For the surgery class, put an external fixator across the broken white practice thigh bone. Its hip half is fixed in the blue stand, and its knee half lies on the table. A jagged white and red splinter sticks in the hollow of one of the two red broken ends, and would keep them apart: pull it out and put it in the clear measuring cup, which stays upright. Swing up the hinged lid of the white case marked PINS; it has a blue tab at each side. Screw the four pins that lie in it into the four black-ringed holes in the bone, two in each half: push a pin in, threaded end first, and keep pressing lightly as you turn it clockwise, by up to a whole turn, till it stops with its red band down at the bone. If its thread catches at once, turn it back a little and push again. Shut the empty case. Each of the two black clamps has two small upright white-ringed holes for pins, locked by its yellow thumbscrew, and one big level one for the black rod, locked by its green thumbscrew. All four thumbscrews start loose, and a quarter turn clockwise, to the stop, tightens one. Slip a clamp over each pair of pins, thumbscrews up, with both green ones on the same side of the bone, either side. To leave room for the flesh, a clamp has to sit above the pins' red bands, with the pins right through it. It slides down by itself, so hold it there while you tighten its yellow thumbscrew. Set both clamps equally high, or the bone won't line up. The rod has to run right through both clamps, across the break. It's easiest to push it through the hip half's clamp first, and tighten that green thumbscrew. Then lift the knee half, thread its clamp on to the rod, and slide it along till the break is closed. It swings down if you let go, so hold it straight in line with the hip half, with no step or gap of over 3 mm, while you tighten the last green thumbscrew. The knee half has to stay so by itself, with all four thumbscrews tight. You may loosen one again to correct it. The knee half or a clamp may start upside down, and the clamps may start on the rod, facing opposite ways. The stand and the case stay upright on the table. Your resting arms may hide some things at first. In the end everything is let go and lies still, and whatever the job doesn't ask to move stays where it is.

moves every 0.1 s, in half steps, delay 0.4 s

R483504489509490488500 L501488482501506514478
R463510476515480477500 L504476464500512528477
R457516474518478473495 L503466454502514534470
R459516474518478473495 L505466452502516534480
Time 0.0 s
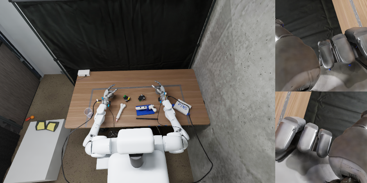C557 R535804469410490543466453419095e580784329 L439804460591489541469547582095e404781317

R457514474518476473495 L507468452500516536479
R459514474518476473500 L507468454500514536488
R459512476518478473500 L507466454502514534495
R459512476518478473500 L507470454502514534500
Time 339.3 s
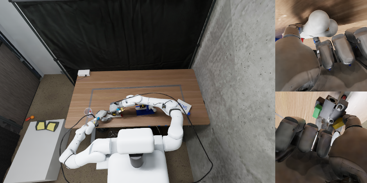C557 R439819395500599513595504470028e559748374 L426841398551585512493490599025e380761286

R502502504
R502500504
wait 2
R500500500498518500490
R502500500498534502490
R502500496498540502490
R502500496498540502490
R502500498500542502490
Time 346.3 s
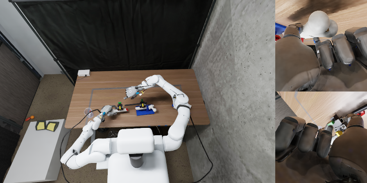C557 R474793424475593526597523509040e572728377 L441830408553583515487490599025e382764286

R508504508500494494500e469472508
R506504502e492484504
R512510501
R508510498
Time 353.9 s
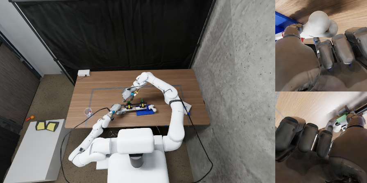C557 R473802423504597525599493510041e555718382 L463831411556582513490491599025e390774290

R500508500
R500516500502502502500
R498520498
R500520496502502502500
R498518496
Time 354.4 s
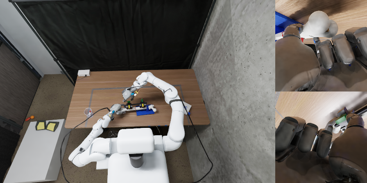C557 R473802423505596526599493509041e556718382 L463831411556582513490491599025e390774290

R500518496
R498516496e496498500
R498510498e496494500
R502506498500498498460
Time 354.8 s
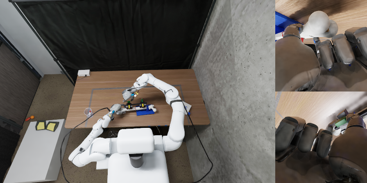C557 R473806423504596528599494508041e557719381 L463831411556582513490491599025e390774290

R500500500500498500460
R500500500500500500475
R498500500500500500475
R498500500500500500475
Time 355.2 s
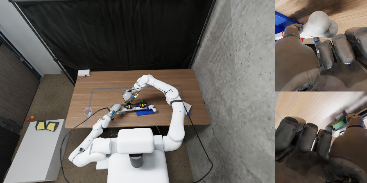C557 R473808423504596527599494508027e558719381 L463831411556582513490491599025e390774290

hold
hold
hold
hold
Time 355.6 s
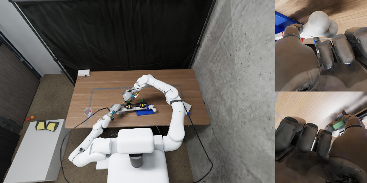C557 R473808423504596527599494508027e558720381 L463831411556582513490491599025e390774290

R500500500496516500490
R502498500492532500490
R504498498490538501490
R504498496490538501490
R502498496490538503490
R502496494490538503490
R502496494490538505490
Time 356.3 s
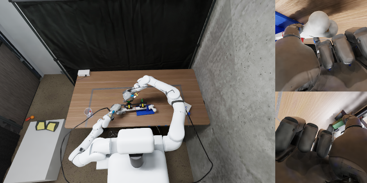C557 R473808423509597522599493490027e563721380 L463831411556582513490491599025e390774290

R500498494490538505490
R500498494490538507490
R500496494492538508490
R498496494492538508490
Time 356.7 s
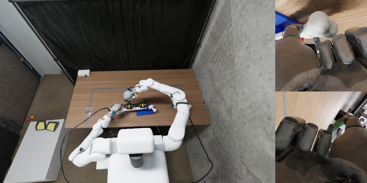C557 R474808423512598512593493463027e572724378 L463831411556581513490491599025e390774290

R498498494492538508490
R498496494496522506490
R498496494498506502490
R498498496
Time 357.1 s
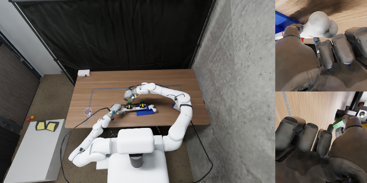C557 R474808423510599503580493440027e579727375 L463831411556581513490491599025e390774290

R498498496e502510496
R498498496e502510496
R498498496
hold
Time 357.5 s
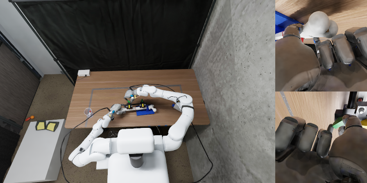C557 R474808423509600500573493432027e582729373 L463831411556581513490491599025e390774290

hold
hold
R500498498498516504490
R500500498494532508490
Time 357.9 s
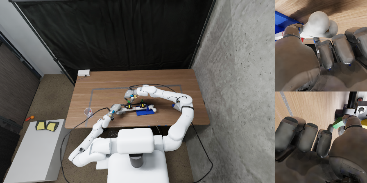C557 R474808423509600500573493432027e583730373 L463831411556581513490491599025e390774290

R500500498493538510490
R498500498496538508490
R498500498496538508490
R500500498495538510490
R500500496495540510490
R498500496497540510490
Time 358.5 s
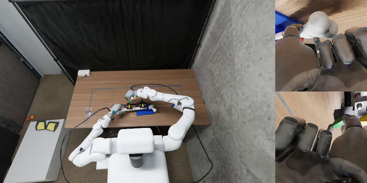C557 R474808423503600494555493417027e586733371 L463831411556581513490491599024e390774290

R498500498497540510490
R498500498497538510490
R498500498499538510490
R500500498499538512490
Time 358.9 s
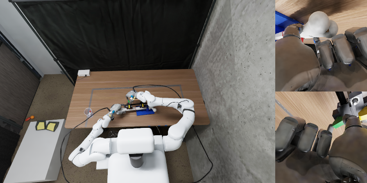C557 R474808422494599491530493405027e585739369 L463831411557581513490491599024e390774290

R498500498500522508490
R498502500500508502490
R500500500
hold
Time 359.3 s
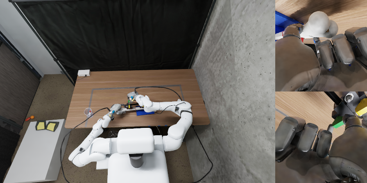C557 R474808422485599493504493400027e582745368 L463831411557581513490491599024e390774290

hold
hold
R500502504502500500514
R500502506500500500510
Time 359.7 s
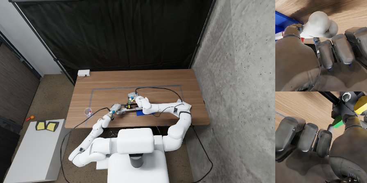C557 R474808422483598493501493400027e581747368 L463831411556581513490491599024e390774290

R500500506500500500508
R504500506
R503474510
R503450512
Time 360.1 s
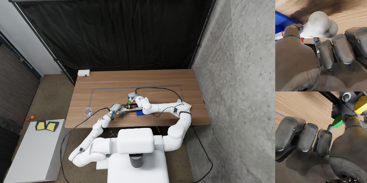C557 R474808422483598493501493400032e581747368 L463831411557581513490491599024e390774290

R506440498508502502500
R509446482516502505500
R515472451520500507500 L500500500500500500535
R518492431522498509500 L500500500500500500535
